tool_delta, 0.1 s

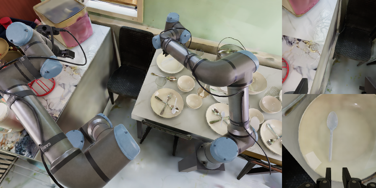R 188 922 873, 0 100 0, 57 0 -82, 21. L -393 630 573, 2 87 49, 100 0 -3, 87. Camera 1049, 0 87 49, 100 0 0

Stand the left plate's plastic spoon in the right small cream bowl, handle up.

R500499505500500500499
